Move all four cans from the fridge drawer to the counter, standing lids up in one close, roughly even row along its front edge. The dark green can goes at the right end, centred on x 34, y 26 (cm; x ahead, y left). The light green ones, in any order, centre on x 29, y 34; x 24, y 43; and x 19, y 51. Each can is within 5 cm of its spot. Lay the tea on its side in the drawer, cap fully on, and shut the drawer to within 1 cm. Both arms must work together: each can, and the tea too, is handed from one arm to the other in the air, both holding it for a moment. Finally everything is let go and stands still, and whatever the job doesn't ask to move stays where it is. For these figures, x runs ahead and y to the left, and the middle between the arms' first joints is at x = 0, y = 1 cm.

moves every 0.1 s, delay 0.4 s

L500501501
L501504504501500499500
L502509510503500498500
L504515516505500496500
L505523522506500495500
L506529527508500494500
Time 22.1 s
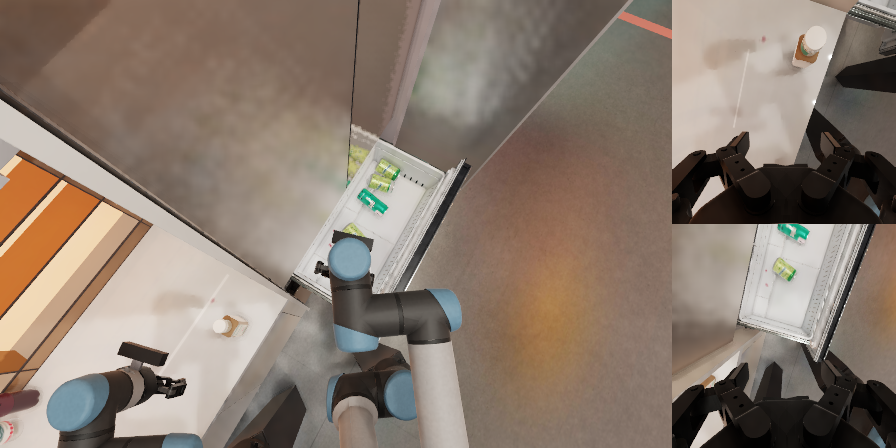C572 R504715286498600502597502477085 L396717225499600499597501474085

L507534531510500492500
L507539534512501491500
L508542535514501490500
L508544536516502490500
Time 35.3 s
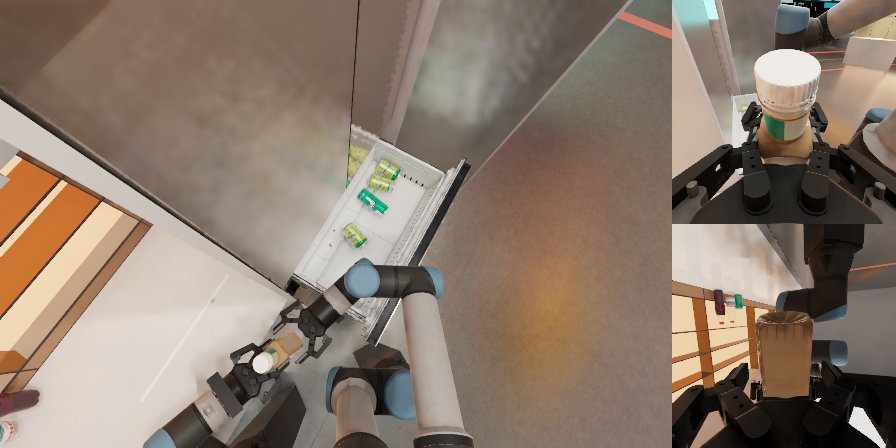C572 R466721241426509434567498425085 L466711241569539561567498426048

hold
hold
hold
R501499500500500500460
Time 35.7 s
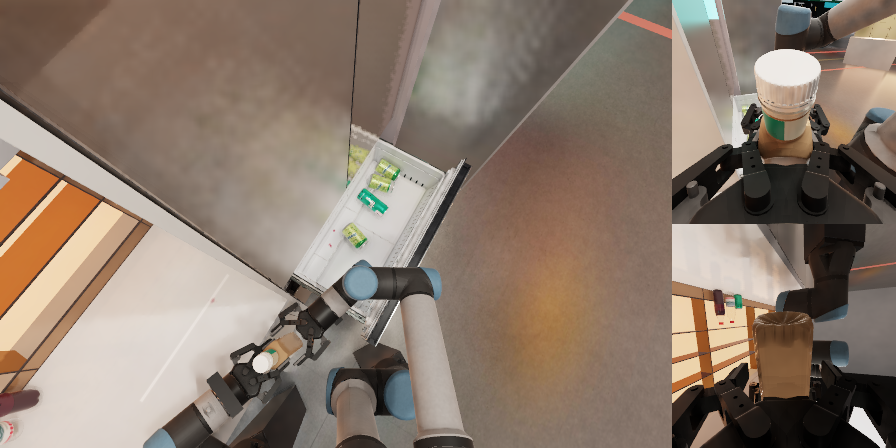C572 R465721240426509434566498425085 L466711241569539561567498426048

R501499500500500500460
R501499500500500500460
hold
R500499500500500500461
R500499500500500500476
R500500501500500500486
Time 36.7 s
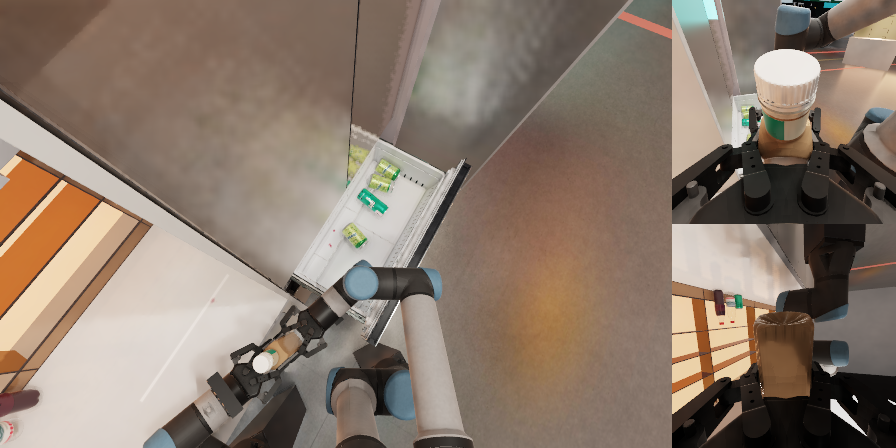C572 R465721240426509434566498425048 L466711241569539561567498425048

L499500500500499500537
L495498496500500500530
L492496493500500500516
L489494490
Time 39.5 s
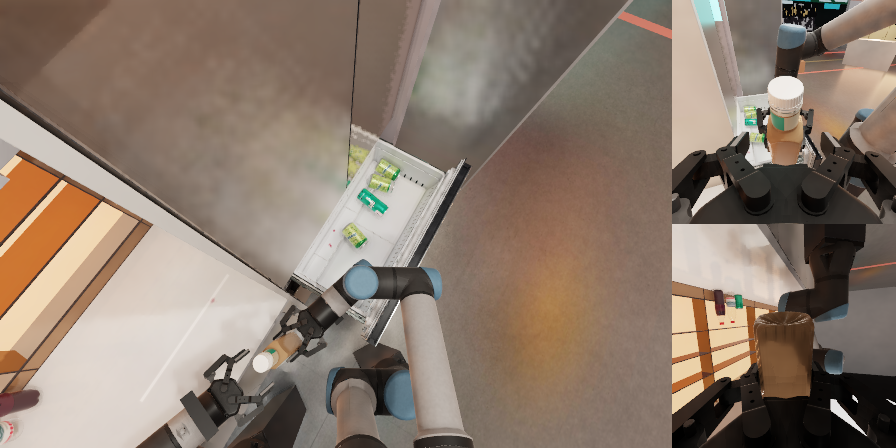C572 R465721240426509434566498425048 L458703234569539561567499426085

R505512504506496501490
R508521507510494501490
R512530510514491501490
R516540515518489501490
R520549519522486501490
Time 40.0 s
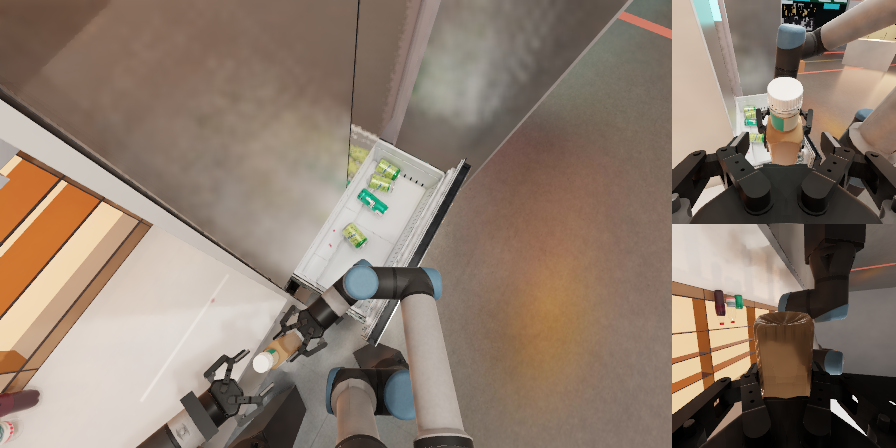C572 R465722240426509434566499425048 L458703233569539561567498425085

R524558525525484501490
R527566530528482500490
R531573536530480499490
R534578542532479498490
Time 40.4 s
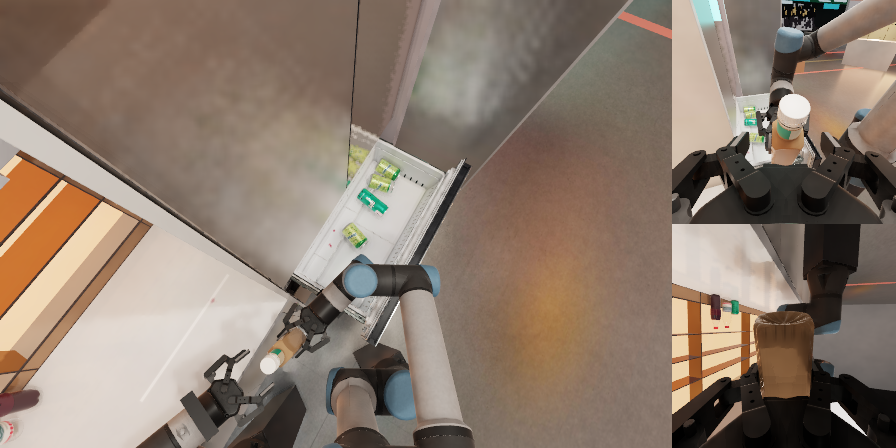C572 R468728243430516430571507430048 L458703233569539561567498425085

R536583549534477497490
R539586556535476496490
R540587562536476495490
R542586568536476494490
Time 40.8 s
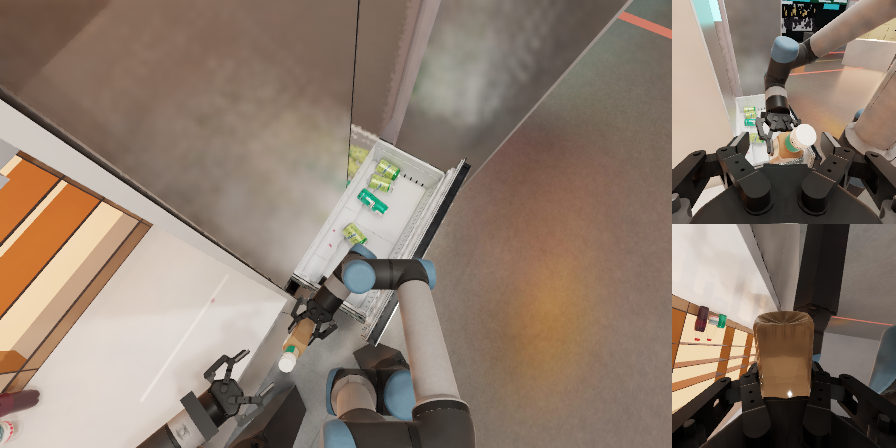C572 R474743249440532426580521444048 L458703233569539561567499425085

R543584572536476492490
R543580576535476491490
R543575578535477490490
R542569579533478489490
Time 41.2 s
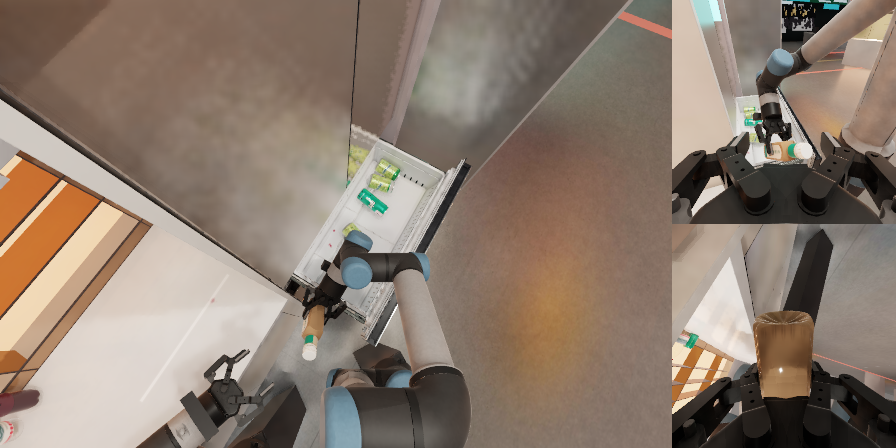C572 R483764262456555429589532469048 L458703233569539561567498425085

R540562579532480488490
R538555577530481487490
R536548573528483487490
R533540568526485488490
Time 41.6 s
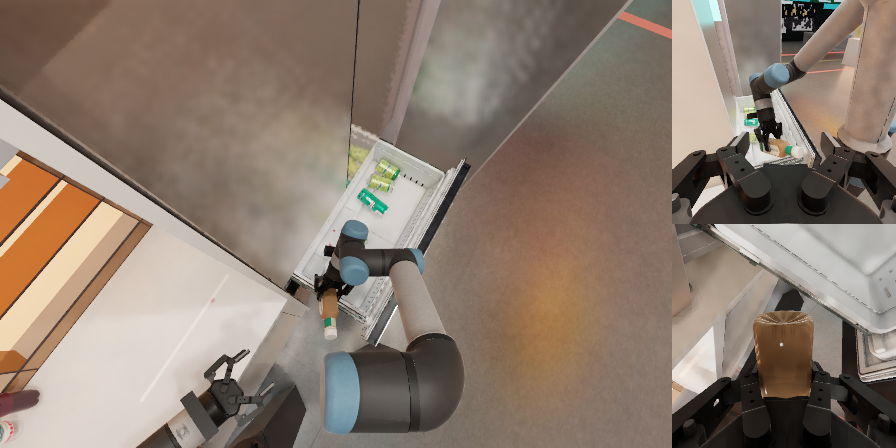C572 R493783279473577442595530496048 L458703234569539561567498425085

R530533561523487489490
R526527554520489490490
R522521546517491491490
R517516536514493492490
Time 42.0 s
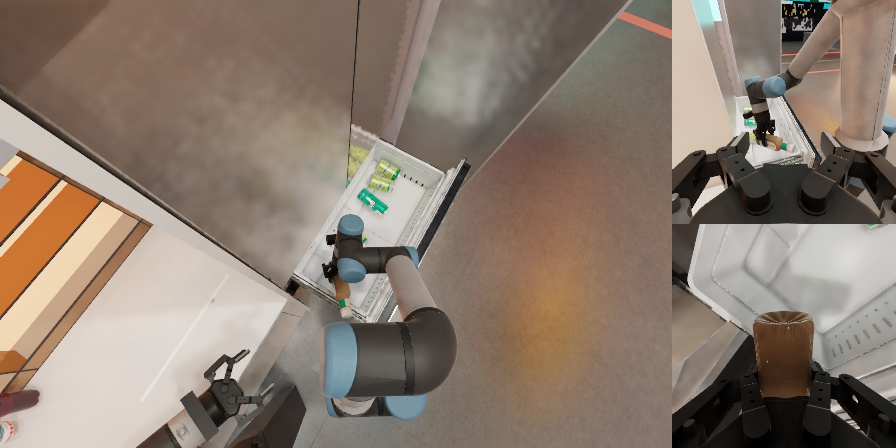C572 R502797298490591461597519518048 L458703234569539561567498425085

R512511526510495494490
R508507517506497496490
R504504510503498498490
R502502505
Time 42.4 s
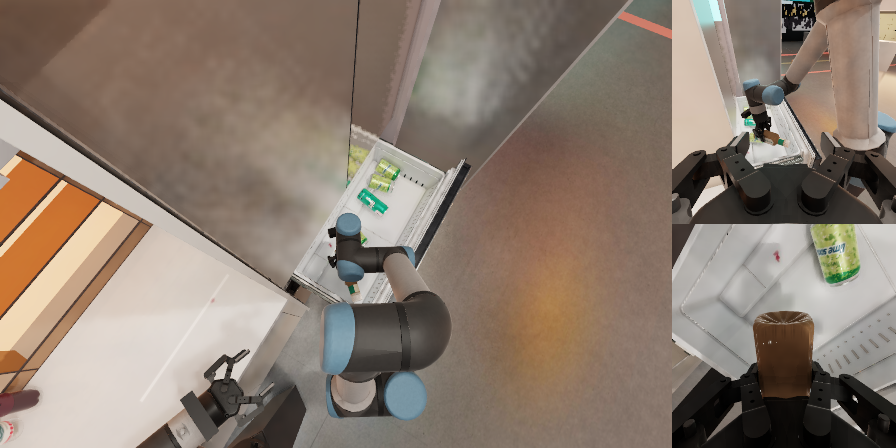C572 R509804311501597477595506530048 L458703234569539561567498425085

R501501503
R500501502
hold
hold
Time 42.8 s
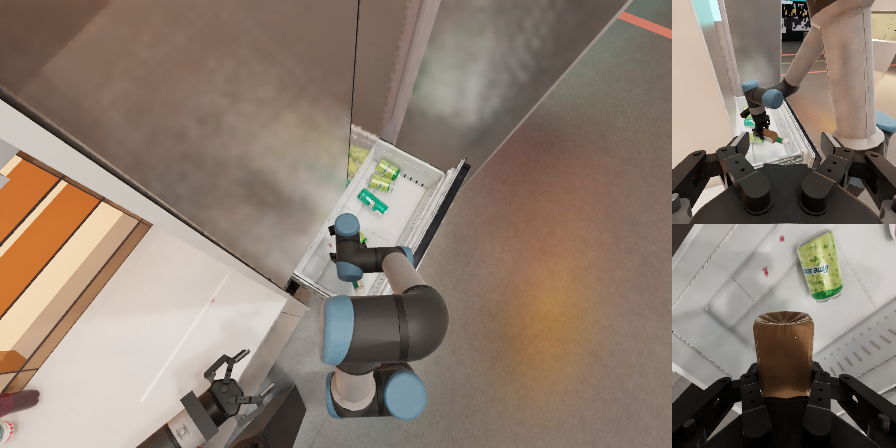C572 R511806316505598483595501533048 L458703234569539561567498425085

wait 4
R500508501
R500531505
R500561508
R500592507
R500612502
R500615496
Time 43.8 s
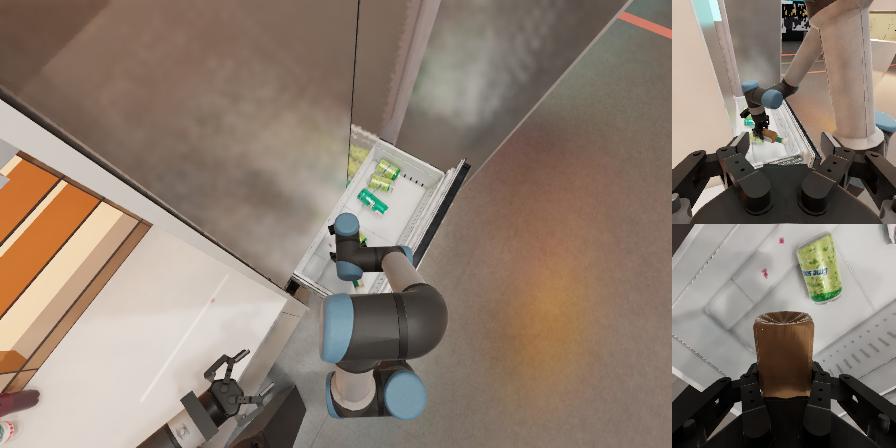C572 R511807316505598484594500533048 L458703234569539561567498425085

R501597492
R501568491
R501541493
R500521495
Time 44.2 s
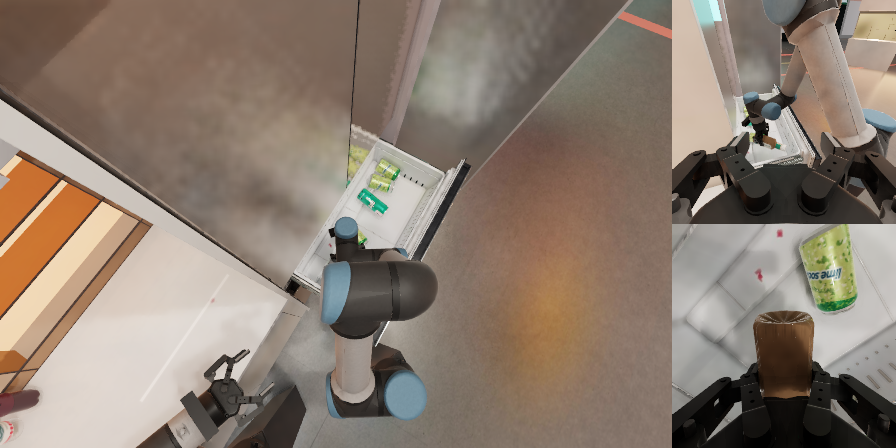C572 R511826318505598484594500533048 L458703234569539561567498425085

R500510497
R500504499
hold
hold
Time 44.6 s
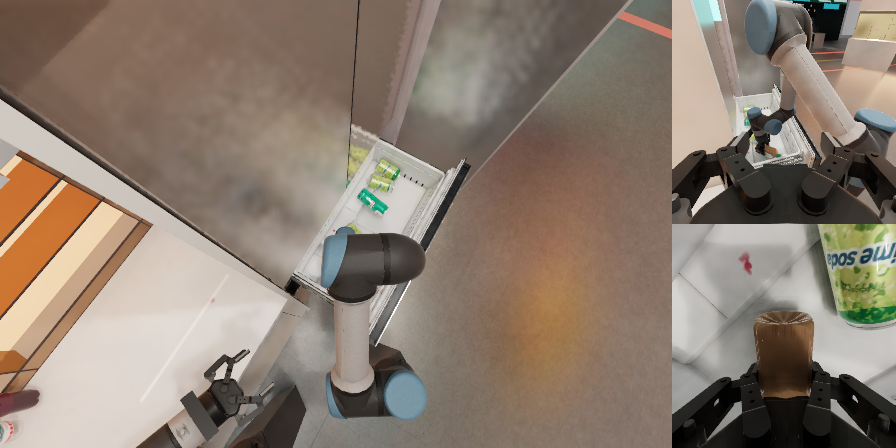C572 R511845317505599484594500533048 L458703234569539561567498425085

hold
hold
R500499500500500500533
R500499500500500500533
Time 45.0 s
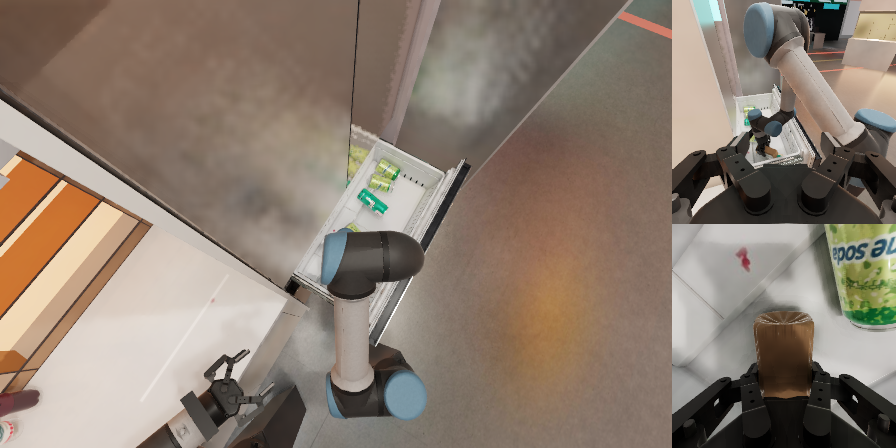C572 R511846316505598484594500533048 L458703234569539561567498425085

R500498500500500500533
R500498500500500500533
R500492501500500500527
R500486502500500500512
R499481503
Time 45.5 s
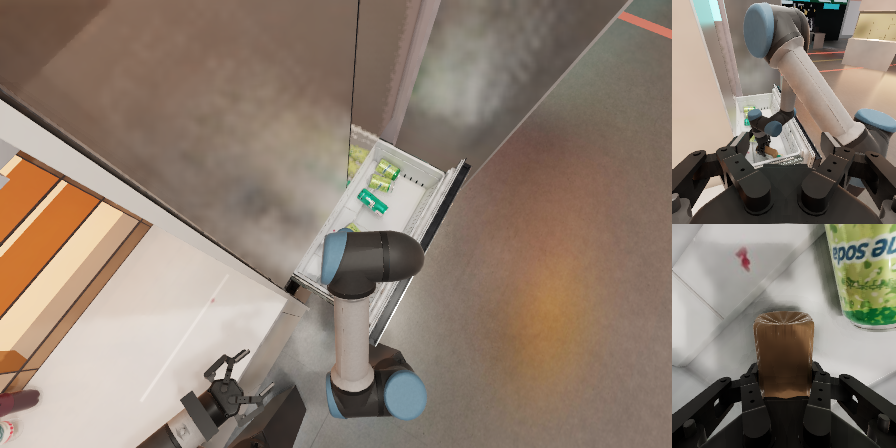C572 R511846316505598484594500533051 L458703234569539561567498425085

R499478503
R499477503
R499476503
R498475503
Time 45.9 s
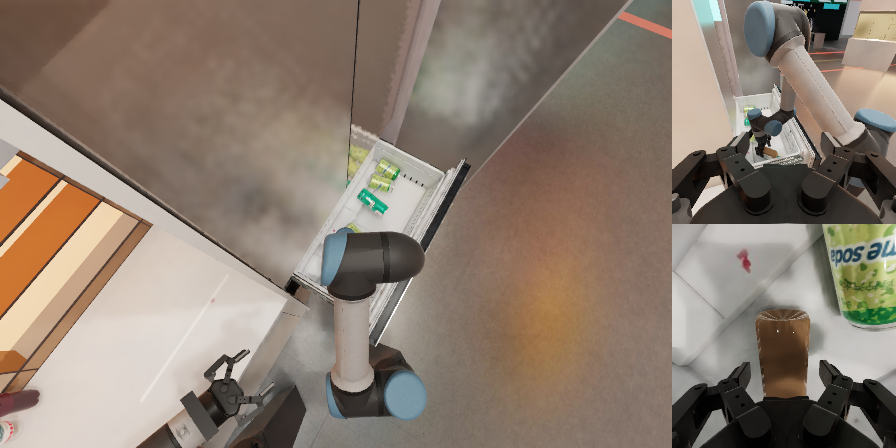C572 R511845317505598484594500533081 L458703234569539561567498425085

R498476502
R498482501
R499488500
R499493500
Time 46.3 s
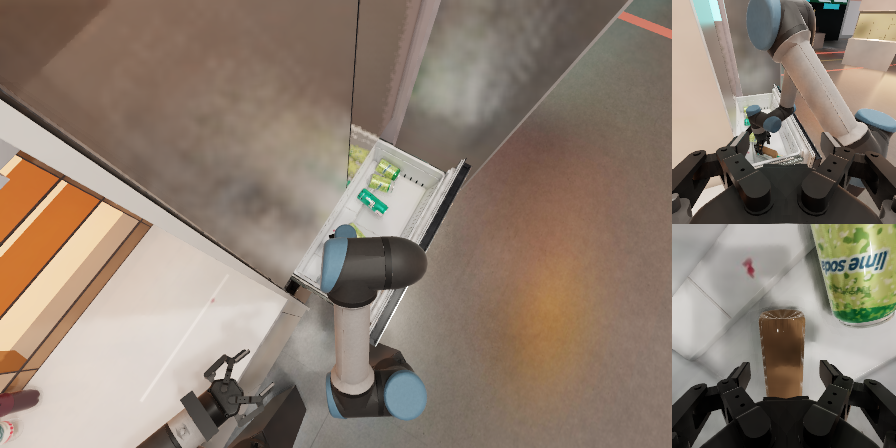C572 R511840318505598484594500533081 L458703234569539561567498425085

R499497499
hold
hold
hold
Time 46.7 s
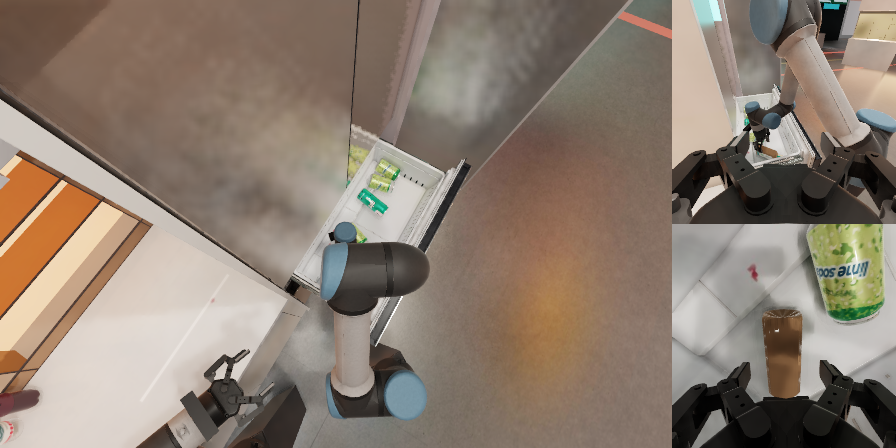C572 R511835318506598484594500533081 L458703234569539561567498425085

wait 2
R500500500
R501500501501502500500
R501500503501505499500
R501499504501509499500
R501499506502513498500
R502499508502516498500
R502498511503520497500
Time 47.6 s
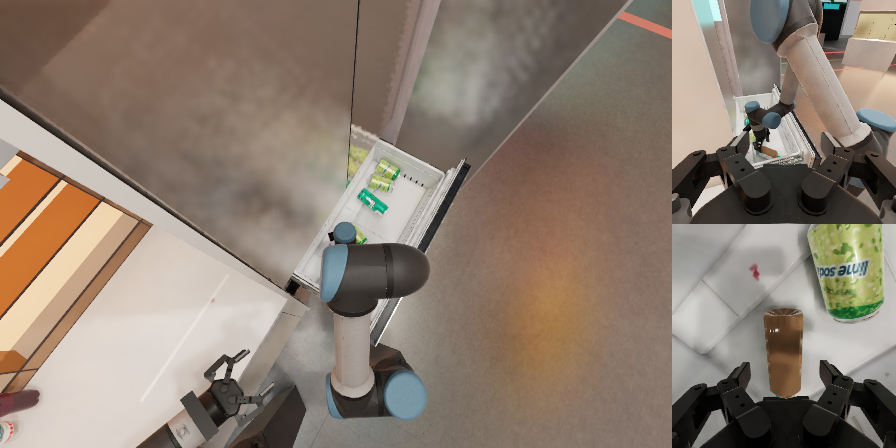C572 R511834318505598484594500533081 L458703234569539561567498425085

R502498513503523497500
R503497515503527496500
R503497516504530496500
R503497517504533496500
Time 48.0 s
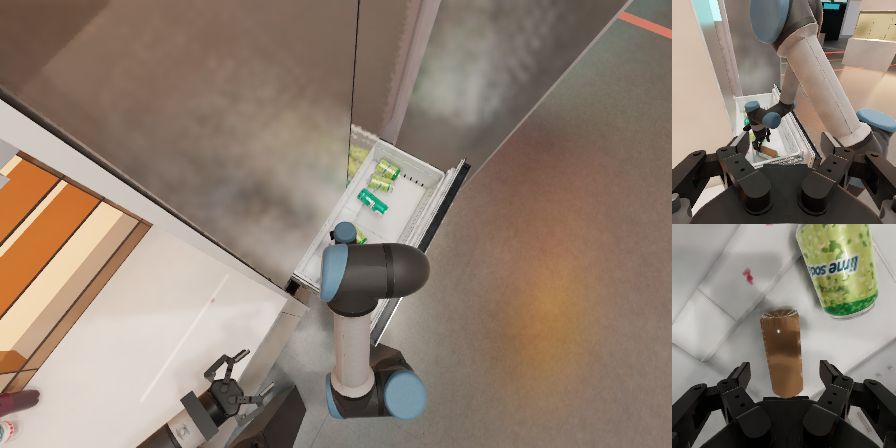C572 R511834319505599484597499524081 L458703234569539561567498425085

R503497519504536496500
R503497520504538496500
R504496521504540496500
R504496521504542496500
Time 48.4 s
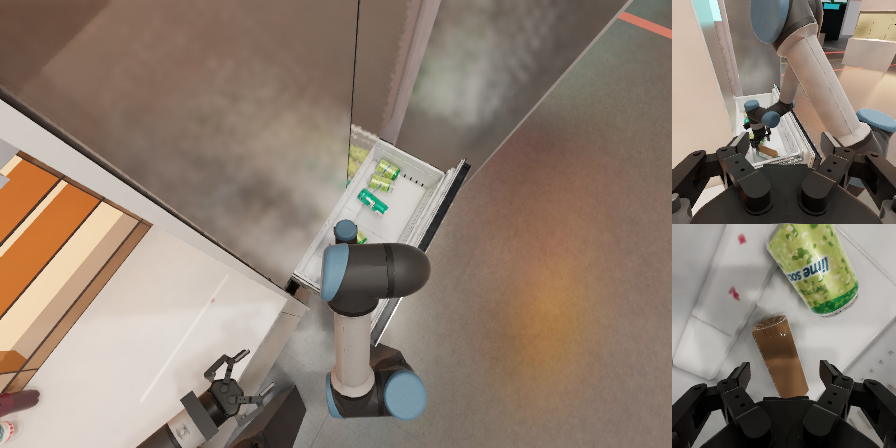C572 R511834321505599485600495503081 L458703234569539561567498425085

R505496521504544496500
R505496521504545496500
R505496522504546496500
R505496522504547496500
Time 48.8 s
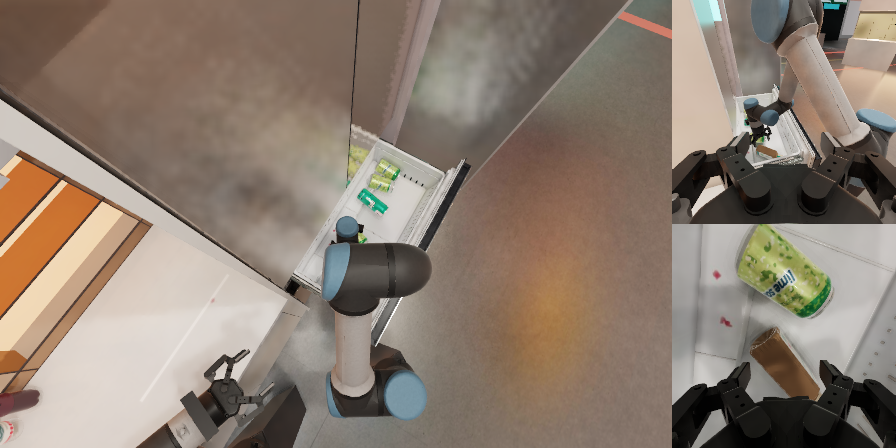C572 R512833326504599487596492472081 L458703234569539561567498425085

R505496523504548496500
R505496523504549497500
R505496523504549497500
R506496522504549497500
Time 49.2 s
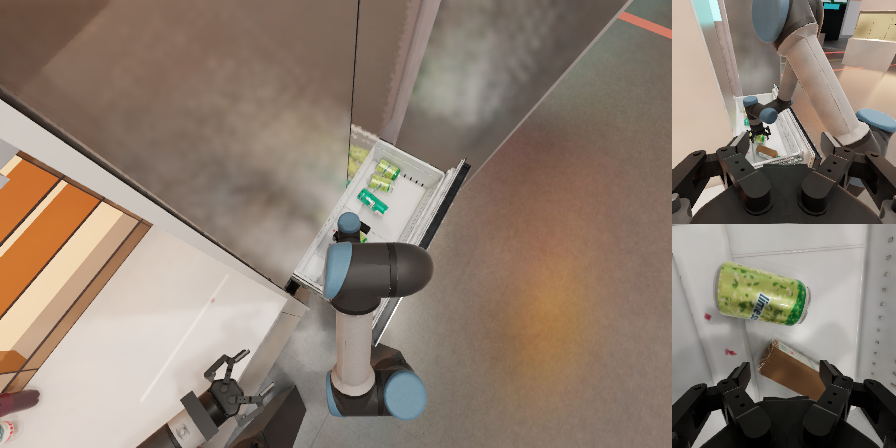C572 R513832330503599489578491438081 L458703234569539561567498425085

R506496522504548497500
R506496521503548498500
R506497521503547498500
R506497520503546499500
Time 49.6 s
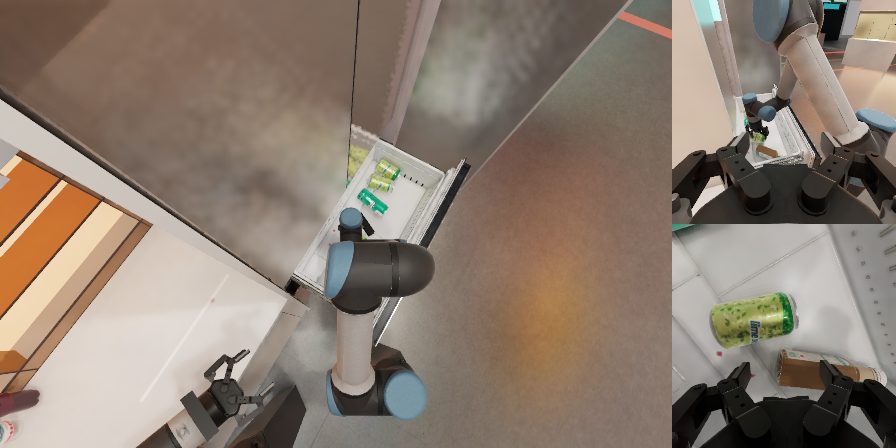C572 R513830335502600492547492412081 L458703234569539561567498425085

R506497520503545499500
R506497519503543499500
R506497518503542499500
R505497517502540499500
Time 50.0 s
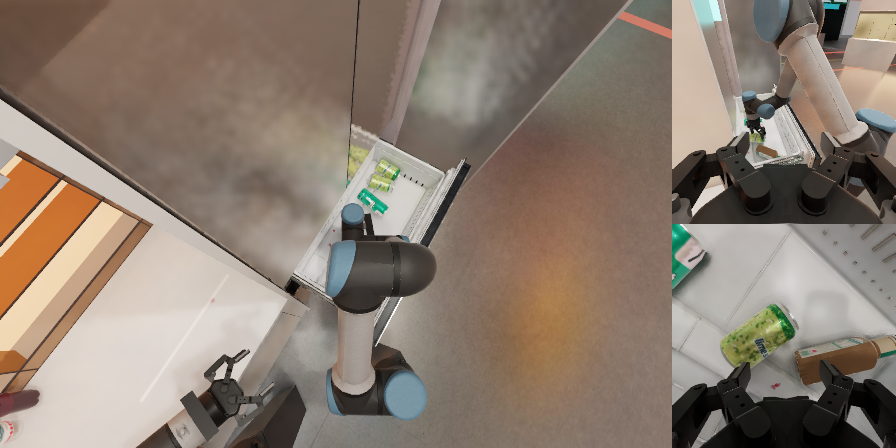C572 R515829340502600495509494401081 L458703234569539561567498425085

R505498516502537500500
R505498515502535500500
R505499514502532500500
R505499513501529500500
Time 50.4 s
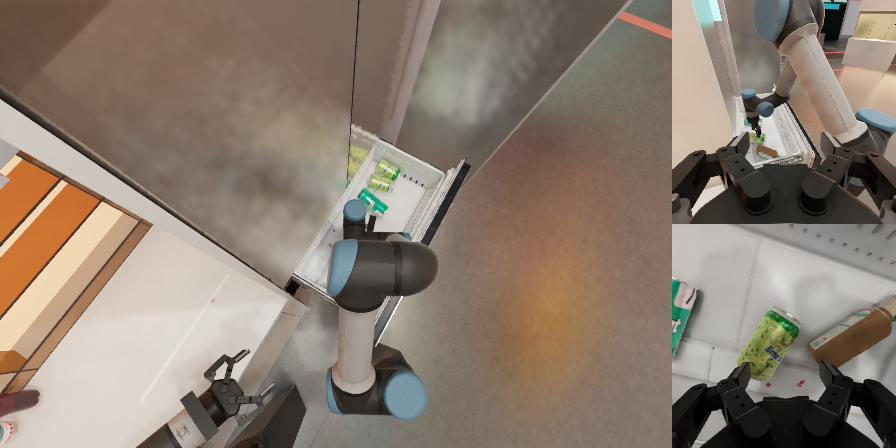C572 R516827345501600497473497404081 L458703234569539561567498425085

R504499511501526500500
R504500510501522500500
R504500508501519500500
R503501507500515500500
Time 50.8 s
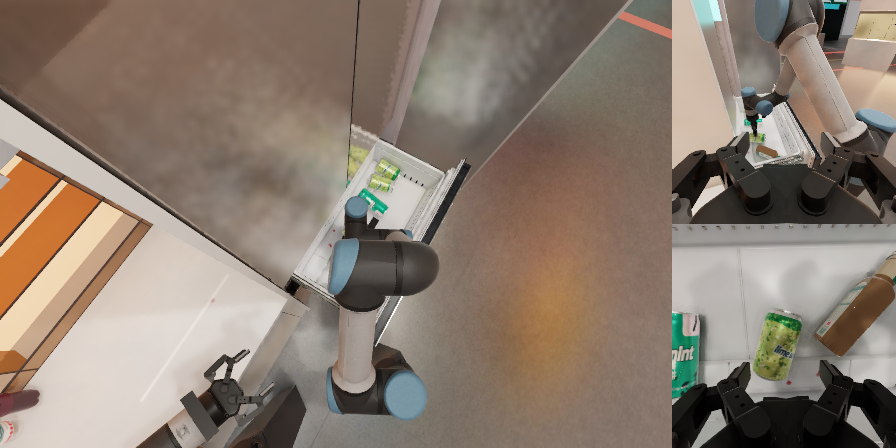C572 R516826348500600499445499416081 L458703234569539561567498425085

R503501505500511500500
R502502504500507500500
R502502502500504500500
R502503501
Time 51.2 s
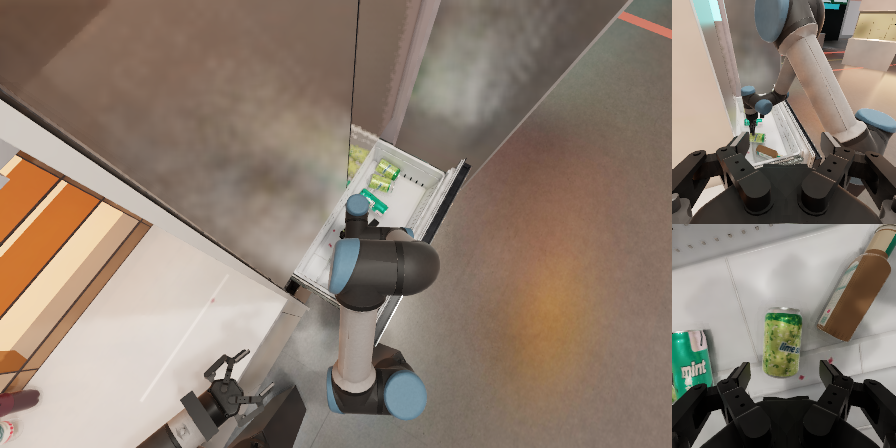C572 R517825351500600500430500428081 L458703234569539561567498425085

R501503501
R501503501
R501503501
R501502501
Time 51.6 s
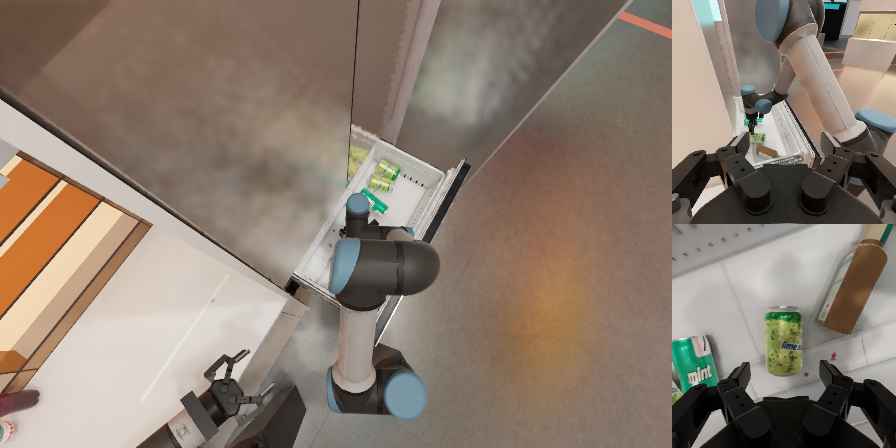C572 R517825352500600500425500434081 L458703234569539561567498425085

hold
hold
hold
hold
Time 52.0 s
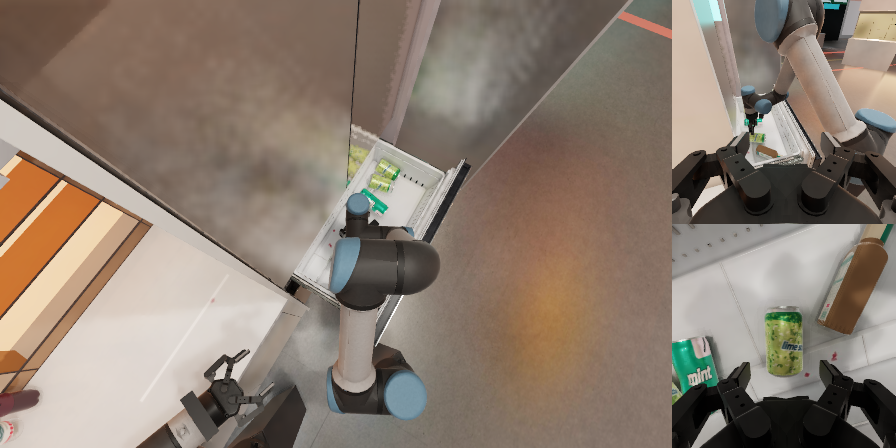C572 R518825352500600500425500434081 L458703234569539561567498425085

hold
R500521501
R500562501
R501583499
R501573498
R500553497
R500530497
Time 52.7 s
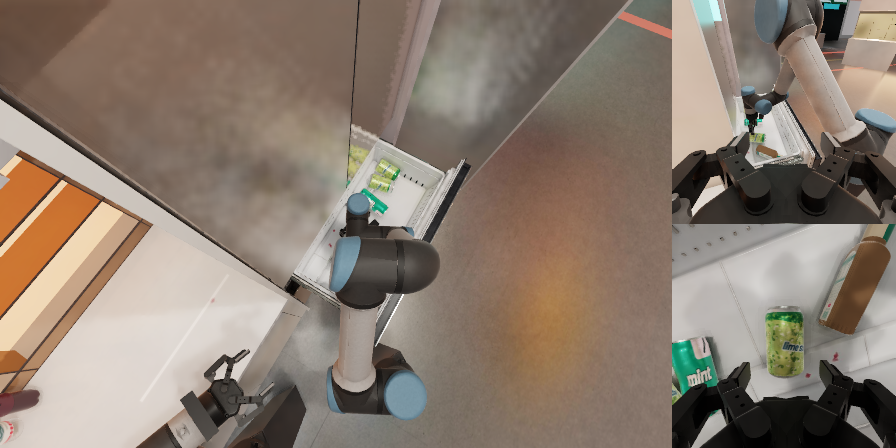C572 R518827352500600500425500434081 L458703234569539561567498425085

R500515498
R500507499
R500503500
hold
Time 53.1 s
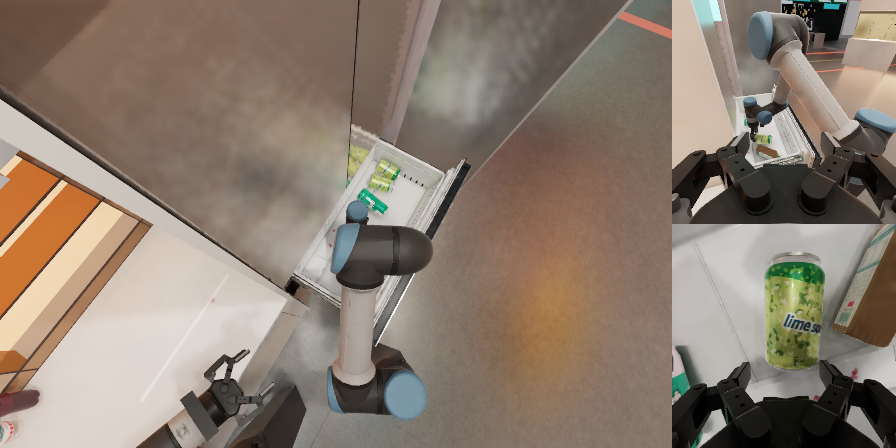C572 R518844352500600500425500434081 L458703234569539561567498425085

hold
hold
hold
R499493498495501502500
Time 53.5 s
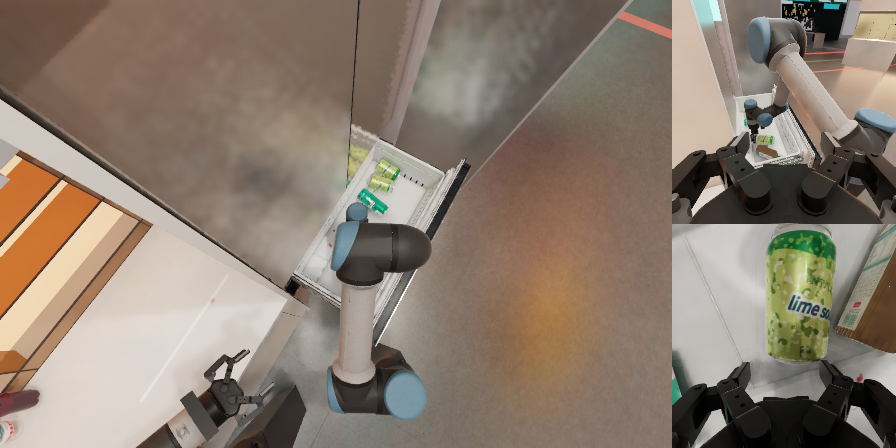C572 R518847352500600500425500434081 L458703234569539561567498425085

R498488496490501504500
R497482494486501506500
R497482496487501506500
R502483493486500506500
R506485490486500506500
R510486487485500507500
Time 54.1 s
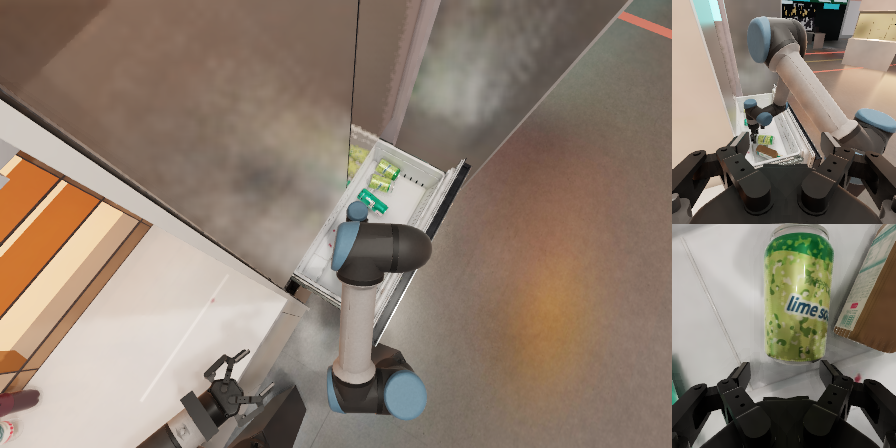C572 R518846351499600496425497434081 L458703234569539561567498425085

R511488486486500506500
R512492485487500506500
R513495485488500506500
R513498485489500505500
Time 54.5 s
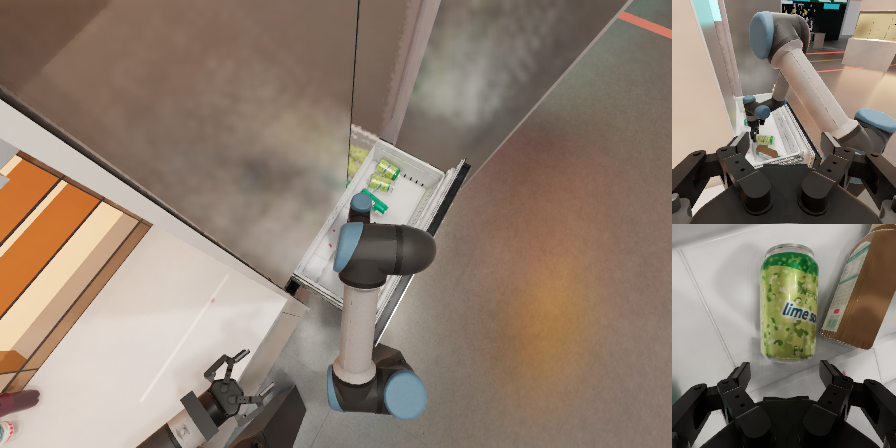C572 R518843349494599484425485436081 L458703234569539561567498425085

R513500486490500505500
R512501486491501504500
R511503486491501504500
R509503487492501503500
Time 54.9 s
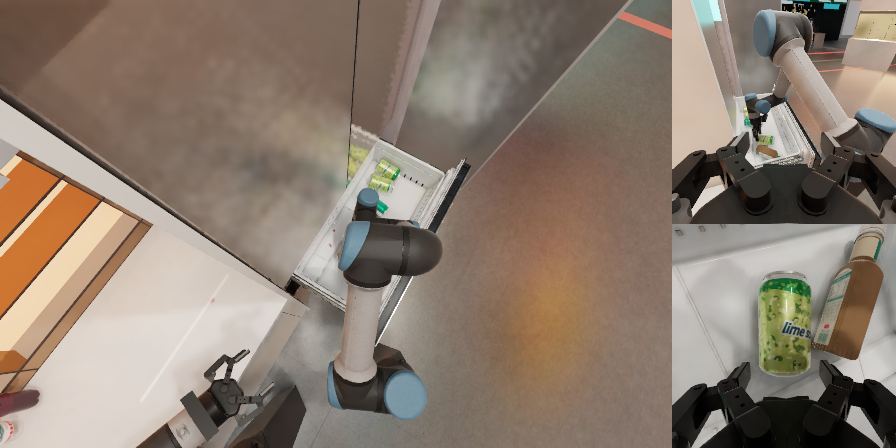C572 R521842345489596473426474438081 L458703234569539561567498425085

R507504488494500503500
R506505489495500502500
R504506490497500502500
R504506491
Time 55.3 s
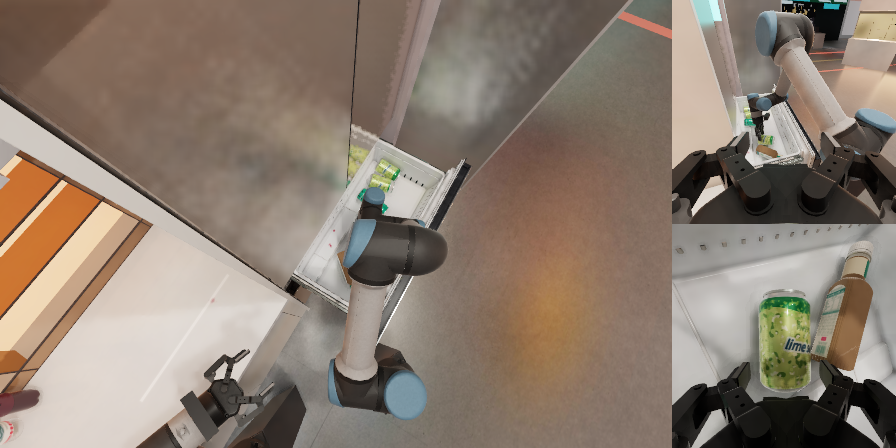C572 R524842342485593465427466441081 L458703234569539561567498425085

R503506492
R502506492498500501500
R502505492
R501505492
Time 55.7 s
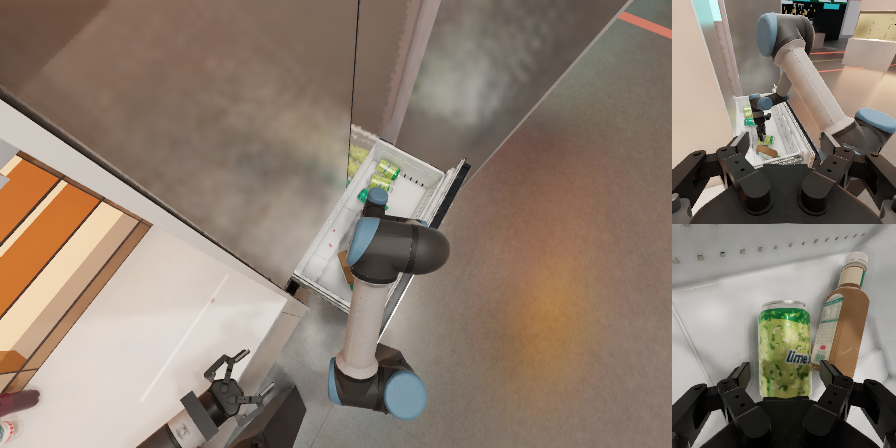C572 R525843339484591461427462442081 L458703234569539561567498425085

R501504492
R501504492
R501504493
R501504493498500500500
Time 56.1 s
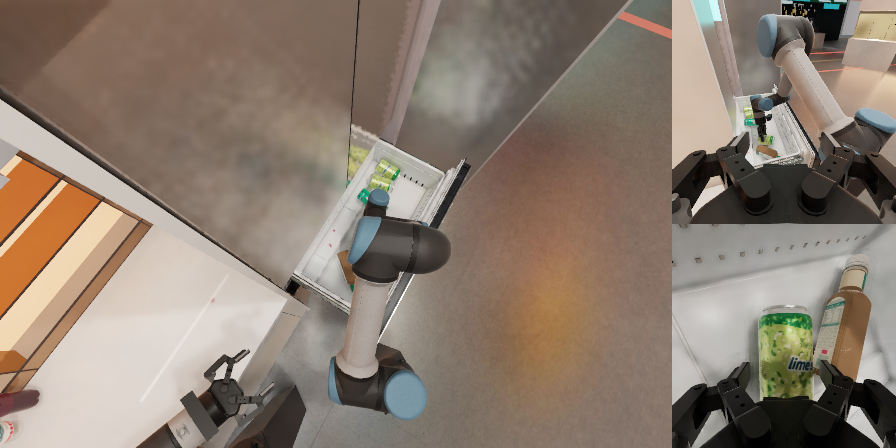C572 R526844338483590461428461443081 L458703234569539561567498425085

R501504494
R501504494
R501503494
R501503495
